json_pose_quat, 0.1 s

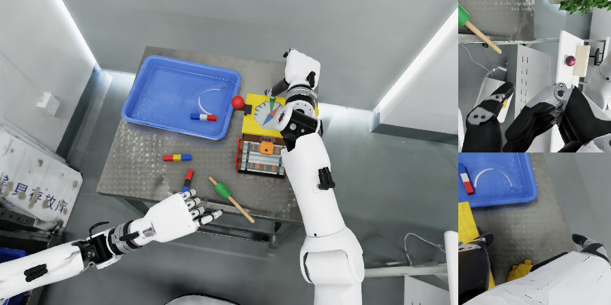R 726 -65 189, 44 44 -78, 89 -27 36, 94, tips -4 72 216, -2 185 205, -15 117 145, -33 120 143, -51 125 142. L 349 16 162, 11 -84 -53, 5 -53 84, 44, tips 86 93 178, 88 166 183, 74 120 126, 90 120 117, 107 125 111. Camera 220 -48 799, 40 9 -91, 21 -98 0
{"right": {"position": [0.726, -0.065, 0.189], "rotation": [0.030, -0.724, -0.604, -0.332], "gripper": 0.094, "thumb": [-0.004, 0.072, 0.216], "index": [-0.002, 0.185, 0.205], "middle": [-0.015, 0.117, 0.145], "ring": [-0.033, 0.120, 0.143], "little": [-0.051, 0.125, 0.142]}, "left": {"position": [0.349, 0.016, 0.162], "rotation": [0.481, 0.875, 0.048, 0.039], "gripper": 0.044, "thumb": [0.086, 0.093, 0.178], "index": [0.088, 0.166, 0.183], "middle": [0.074, 0.120, 0.126], "ring": [0.090, 0.120, 0.117], "little": [0.107, 0.125, 0.111]}}

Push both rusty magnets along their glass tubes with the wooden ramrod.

{"right": {"position": [0.724, -0.067, 0.181], "rotation": [0.034, -0.727, -0.604, -0.323], "gripper": 0.101, "thumb": [-0.004, 0.073, 0.216], "index": [-0.002, 0.185, 0.206]}, "left": {"position": [0.349, 0.015, 0.162], "gripper": 0.047}}
